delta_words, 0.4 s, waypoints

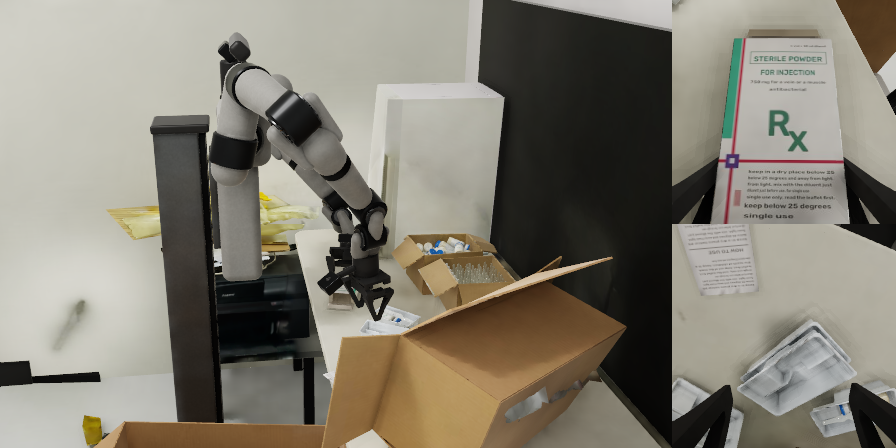R 71 755 1522, 7 100 3, -47 0 88, 71. L 27 846 1858, -10 67 -74, -99 -1 13, 70. Camera 866, 0 34 94, 100 0 0

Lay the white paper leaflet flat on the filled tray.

R left 48 down 40 near 87 tipnear 1 ccw 4 tipleft 3 open 2 L right 0 tipaway 0 close 3
